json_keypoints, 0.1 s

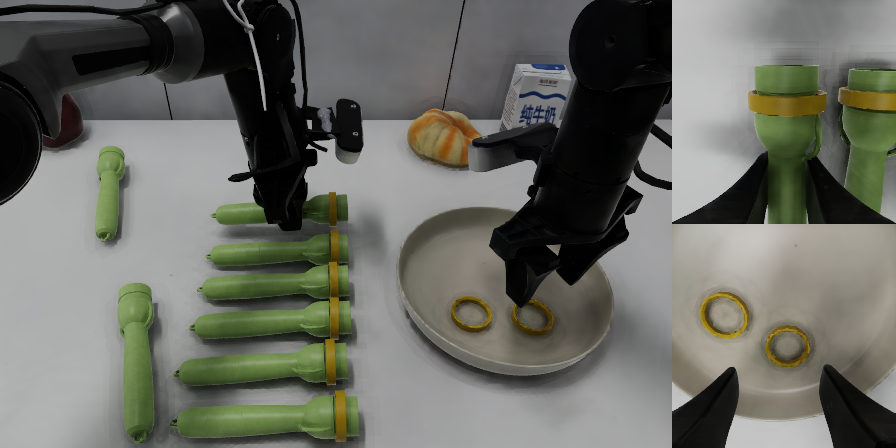R 328 -203 66, -5 1 -100, 44 -90 -3, 52. L 455 34 29, 8 -12 -99, -100 -4 -7, 19. Camera 10 -10 429, 73 -1 -68, 0 -100 1
{"right": {"points": [334.0, -203.9, 185.8, 311.8, -170.2, 67.2, 343.3, -234.8, 64.8]}, "left": {"points": [445.6, 47.8, 147.7, 435.4, 33.0, 27.5, 474.4, 34.4, 30.4]}}

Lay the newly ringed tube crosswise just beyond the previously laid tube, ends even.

{"right": {"points": [332.8, -206.5, 184.9, 312.4, -176.6, 65.0, 345.3, -240.0, 64.9]}, "left": {"points": [445.2, 47.8, 134.6, 441.7, 35.4, 14.6, 467.6, 36.3, 16.6]}}
